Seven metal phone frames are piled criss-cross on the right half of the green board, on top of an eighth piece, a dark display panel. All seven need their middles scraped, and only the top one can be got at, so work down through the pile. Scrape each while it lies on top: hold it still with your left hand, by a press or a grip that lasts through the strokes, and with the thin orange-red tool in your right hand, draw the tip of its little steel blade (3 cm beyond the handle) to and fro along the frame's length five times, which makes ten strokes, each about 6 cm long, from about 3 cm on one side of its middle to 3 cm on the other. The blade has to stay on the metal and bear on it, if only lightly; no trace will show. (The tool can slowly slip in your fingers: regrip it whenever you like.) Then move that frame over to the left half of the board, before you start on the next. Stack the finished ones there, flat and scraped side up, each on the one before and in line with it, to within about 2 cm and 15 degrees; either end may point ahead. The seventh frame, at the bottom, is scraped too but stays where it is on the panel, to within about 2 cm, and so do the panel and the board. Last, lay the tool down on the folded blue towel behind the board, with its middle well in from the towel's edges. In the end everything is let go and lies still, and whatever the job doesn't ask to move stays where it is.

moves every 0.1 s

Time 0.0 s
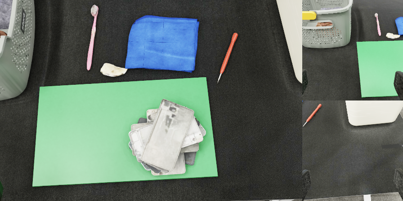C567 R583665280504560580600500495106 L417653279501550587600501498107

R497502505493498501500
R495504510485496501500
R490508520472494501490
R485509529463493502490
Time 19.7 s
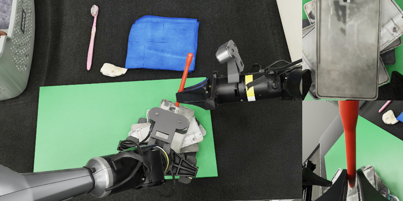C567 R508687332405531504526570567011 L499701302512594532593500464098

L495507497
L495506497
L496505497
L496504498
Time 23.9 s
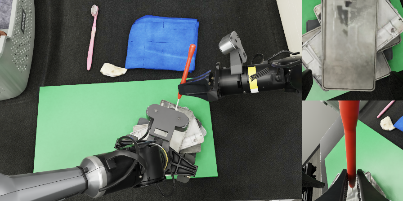C567 R509684336405532504526570567011 L498696301511594531593501464094

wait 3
R499503497 L499506500
R498506494 L498511499
R498506494 L497511498
R498508493 L497514498
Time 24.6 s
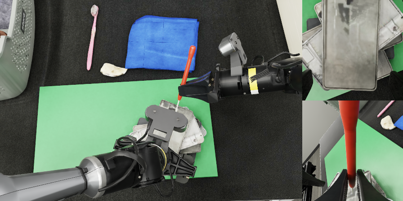C567 R509685335405532504526569567011 L498697301511595531593501464094

R498508493 L497515499
R497508493 L498516499
R497508493 L498517499
R497507495 L497517499
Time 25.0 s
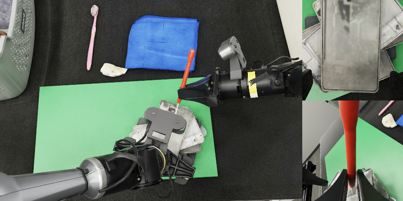C567 R509686333405531504526569568011 L498699301511594531593500464094

R498506497 L498518499
R499506498 L498515499
R499506498 L498512499
R499506498 L498510499
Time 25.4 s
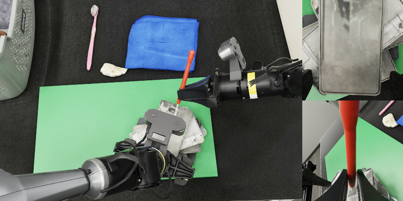C567 R508686333405531504525569568011 L498701301511594531593500464094

R499505498 L498509499
R499505499 L498509499
R500504500 L498509499
R500503500 L498508499
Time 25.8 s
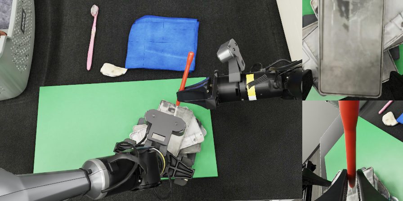C567 R508687332405531504526570567011 L498701301511594531593501464094

L498506499
L498505499
L499503499
L500502499
